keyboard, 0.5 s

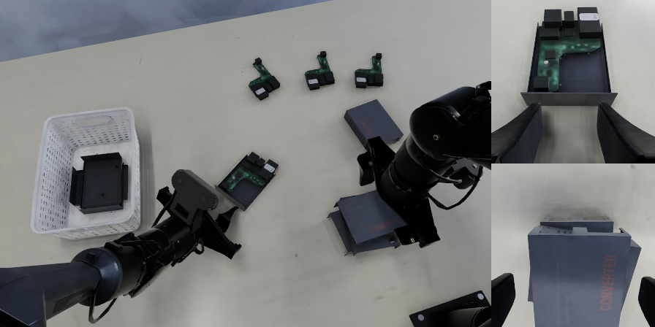R 214 527 201, 0 100 -1, 30 -1 -95, 92. L -43 599 232, 50 60 62, 78 0 -63, 40. Camera 620, 0 88 47, 100 0 0

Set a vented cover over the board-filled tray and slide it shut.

R> a1 f17 s3 q1 x2 L> x1
